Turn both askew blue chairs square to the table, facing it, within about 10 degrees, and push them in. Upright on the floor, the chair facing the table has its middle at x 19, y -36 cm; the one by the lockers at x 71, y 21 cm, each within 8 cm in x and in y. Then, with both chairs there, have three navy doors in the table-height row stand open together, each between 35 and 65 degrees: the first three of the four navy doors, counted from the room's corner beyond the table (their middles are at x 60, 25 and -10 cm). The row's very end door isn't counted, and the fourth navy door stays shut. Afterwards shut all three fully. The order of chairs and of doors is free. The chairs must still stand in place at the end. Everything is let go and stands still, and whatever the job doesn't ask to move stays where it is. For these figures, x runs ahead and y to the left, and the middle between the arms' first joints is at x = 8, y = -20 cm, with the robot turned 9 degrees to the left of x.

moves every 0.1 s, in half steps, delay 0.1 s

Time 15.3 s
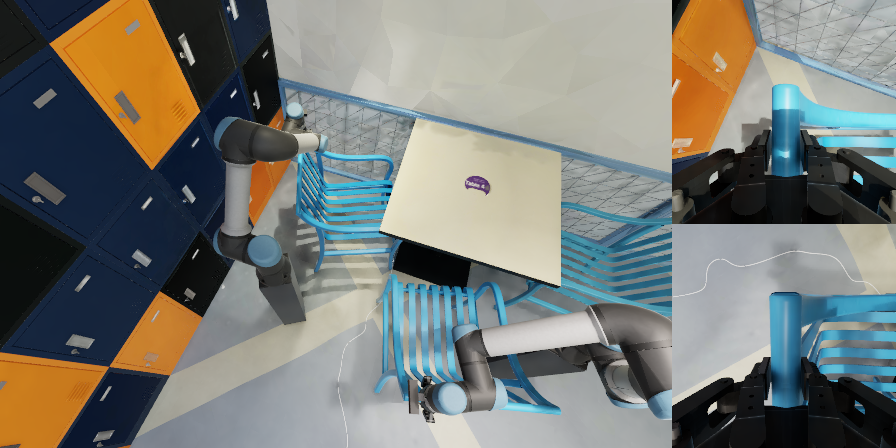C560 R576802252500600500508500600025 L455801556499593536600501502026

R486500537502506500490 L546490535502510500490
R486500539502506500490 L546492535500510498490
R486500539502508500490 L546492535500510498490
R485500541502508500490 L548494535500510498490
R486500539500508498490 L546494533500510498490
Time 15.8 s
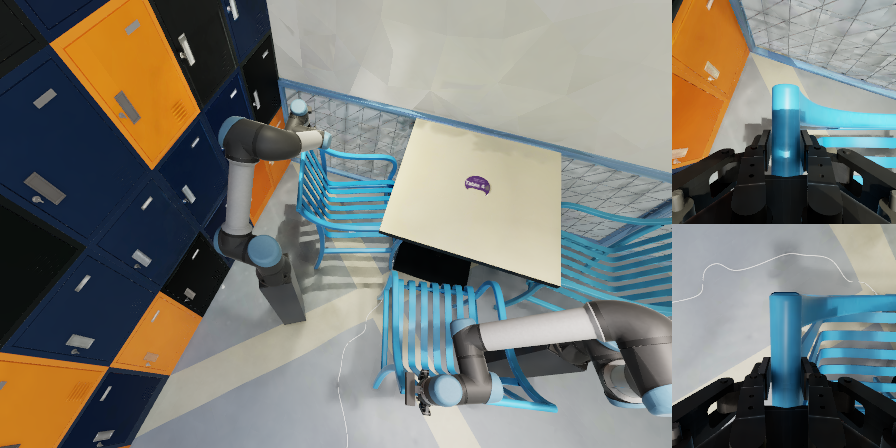C560 R574802257500600500511500599025 L460800561500593537600501498026

R486500539500506498490 L548494533500510498490
R486502539500506498490 L548494533500510498490
R486502539502506498490 L550494533500510498490
R486502539502506500490 L550496533500510498490
R486502537502506500490 L550496531500510498490
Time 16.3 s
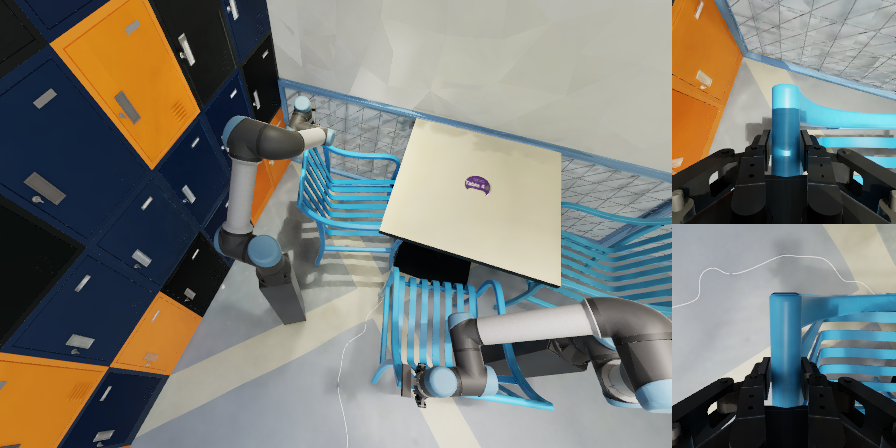C560 R572802262500600500514501599025 L465800566502593537600501494026

R486500537502506500490 L550496531500510498490
R486500539502506500490 L550496531500510498490
R486500539500508500490 L550496531500510500490
R486500539500508498490 L552496531498510500490
R488500539500508498490 L550496529498510500490
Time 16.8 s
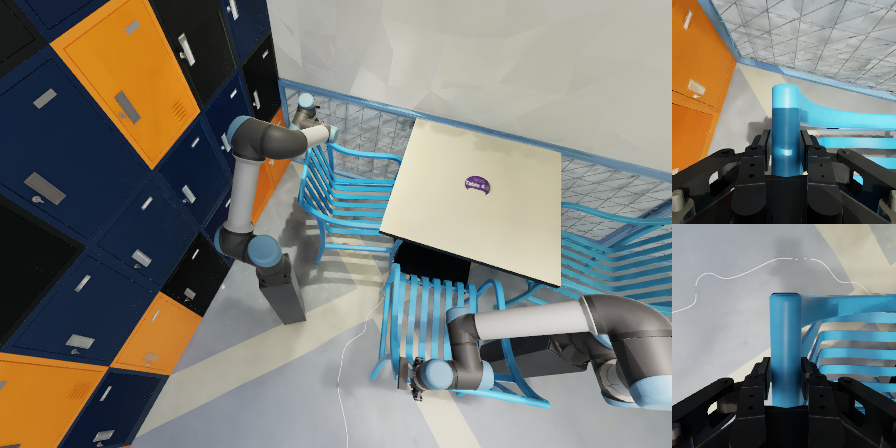C560 R570802267500600500517500599025 L470800571503593537599501490026

R488500537502506498490 L550496529498510498490
R488502539502506498490 L550496529500510498490
R488502539502506500490 L550498531500510498490
R486502539502506500490 L550498531500510498490
R488500539502506500490 L548498529500510498490
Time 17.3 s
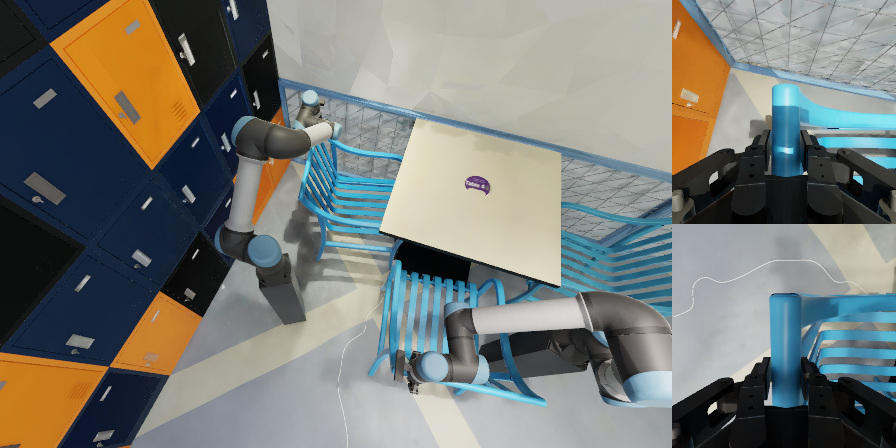C560 R568802272500600500520500598025 L476800576504593537599501486026

R486500539500508500490 L550496529498510498490
R486500539500508498490 L550496529498512498490
R486500539500508498490 L550496531498512498490
R486500539500508498490 L552496531500512500490
R488500537502506498490 L548496529500510500490
